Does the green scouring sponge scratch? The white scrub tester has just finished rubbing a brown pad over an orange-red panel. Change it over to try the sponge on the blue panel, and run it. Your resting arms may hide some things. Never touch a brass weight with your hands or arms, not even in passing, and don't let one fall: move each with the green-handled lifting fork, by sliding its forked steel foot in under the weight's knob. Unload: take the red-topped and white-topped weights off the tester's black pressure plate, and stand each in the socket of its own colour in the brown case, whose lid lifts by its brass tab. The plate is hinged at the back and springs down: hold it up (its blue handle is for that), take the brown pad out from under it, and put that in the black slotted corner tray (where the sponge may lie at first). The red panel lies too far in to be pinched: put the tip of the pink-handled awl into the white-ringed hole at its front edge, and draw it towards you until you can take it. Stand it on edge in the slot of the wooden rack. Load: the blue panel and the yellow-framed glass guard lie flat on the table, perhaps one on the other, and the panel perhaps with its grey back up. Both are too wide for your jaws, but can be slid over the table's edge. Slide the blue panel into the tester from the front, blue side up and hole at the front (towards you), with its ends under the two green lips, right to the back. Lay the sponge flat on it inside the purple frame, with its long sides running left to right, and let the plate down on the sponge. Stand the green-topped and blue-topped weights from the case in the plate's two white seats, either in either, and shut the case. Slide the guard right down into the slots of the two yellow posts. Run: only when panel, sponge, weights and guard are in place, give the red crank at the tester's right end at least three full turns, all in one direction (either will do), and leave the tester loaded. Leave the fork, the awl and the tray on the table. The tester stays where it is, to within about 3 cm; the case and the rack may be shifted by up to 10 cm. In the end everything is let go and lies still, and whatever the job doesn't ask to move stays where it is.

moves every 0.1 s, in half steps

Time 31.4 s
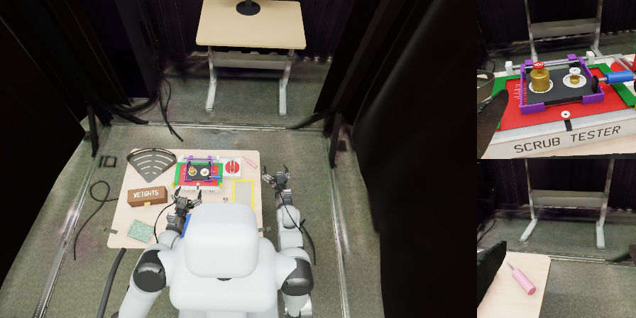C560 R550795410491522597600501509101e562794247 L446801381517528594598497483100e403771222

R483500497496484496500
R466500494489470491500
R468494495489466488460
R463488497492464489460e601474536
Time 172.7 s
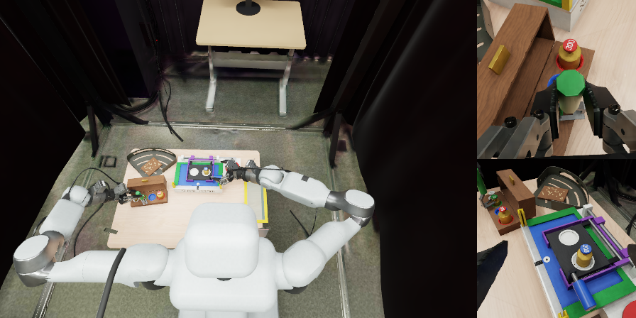C560 R475784394420548537542500591099e613727322 L380815374558574534551500414020e353711274

R521520496498502510460 L485496525
R543540492493506518460 L487496524
R562564490487508521460 L488496522
R537540492491504511460 L491496517
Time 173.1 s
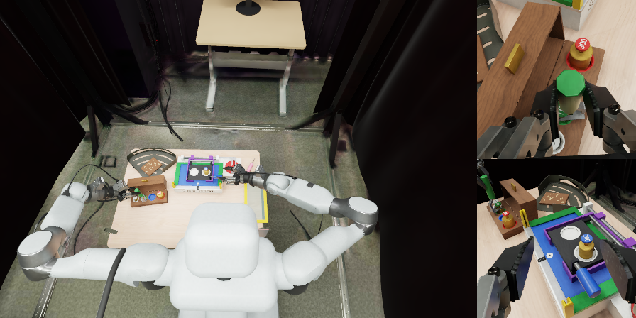C560 R482790392416540537544508590054e617731316 L378815378558574534551500414020e353712278

R538540494491506511470 L494496511
R541536491493506521482 L497496508
R561560488488508520494 L496496510
R562560487488508520500 L497490508
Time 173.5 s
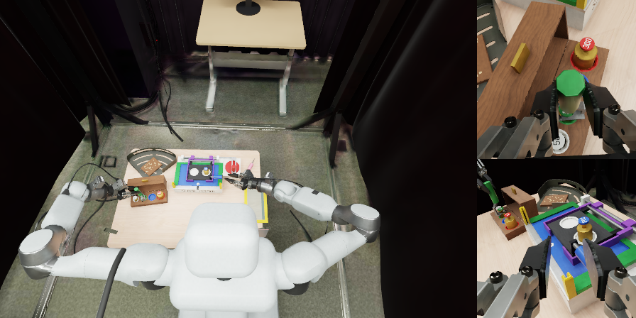C560 R490796390413530539545519587030e619734310 L377815379558574534551500414020e353712279

R561552485490508521500e509532461 L500482508
R561554485490508521500e506534463 L501478507
R562548487490508521500 L501472501
R565546487490508521500 L501466499
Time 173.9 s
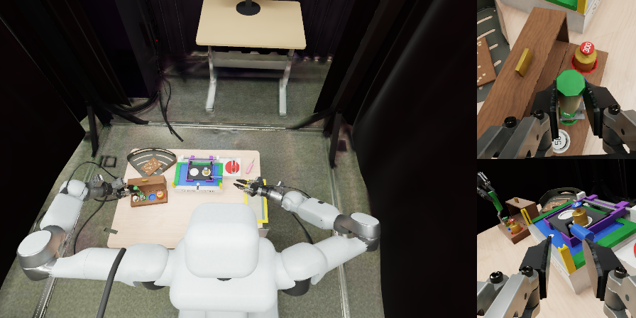C560 R502804387411518541545533583030e620740304 L377812379557574534551500414020e353712277

R567546486488508520500 L501462499
R567546483488508520500 L504444496503504500490
R568540481488508520500 L506428492
R570542480487510518500 L507418496503504500490
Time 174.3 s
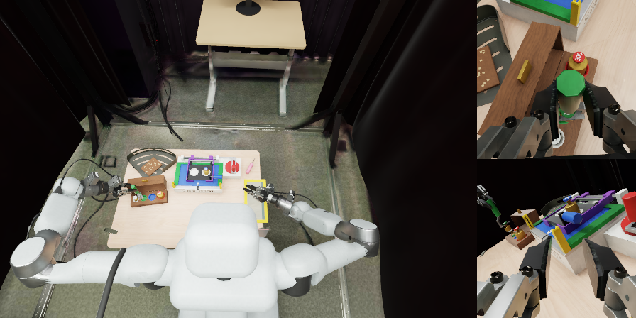C560 R514811383411507545543546578030e621744299 L377802377558575533550500413020e353710272

R570540480486510517500e501528463 L528430509503506500490
R568538476486510517500e501530460 L548440521504504499490
R568536479486510517500 L559446524504506499490
R565536476484510515500 L562460529
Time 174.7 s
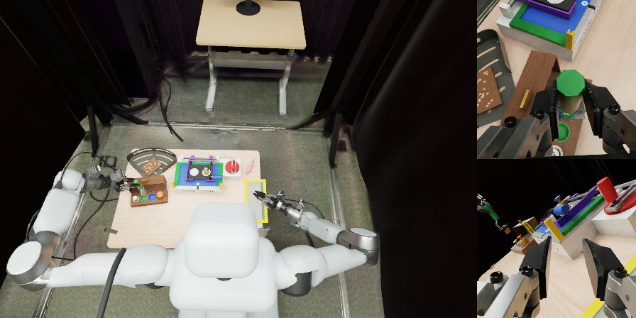C560 R527817378413501550541559570030e621749293 L385792380559574532548500412020e353710271

R561536477483510517500 L566470536
R557534473481508515500 L570478538
R550534474481508512500 L569482539
R544532474481508512500 L569484539503504500490
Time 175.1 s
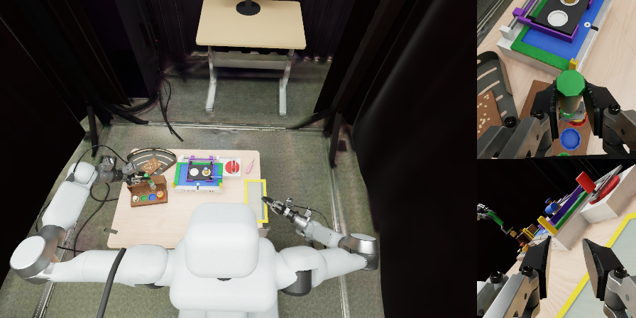C560 R538823373417498555537572559030e621751289 L398789387559575532547500412020e353711275

R544532474480506514500e499516473 L570484538
R540532475480506514500e498516475 L569482539
R534528481480506514500 L569482539
R526528478480504514500 L569484537501504499490
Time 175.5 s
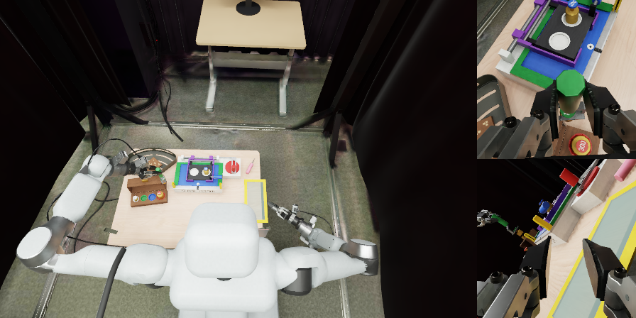C560 R545828369419498559531583546030e620753285 L411788394559575531547500412020e354713283

R522526482479504512500 L569484537
R519528482479502512500 L569484539e508524543
R517524483480502514500 L569482539e509526544
R514524486480502514500 L569486537503504500490
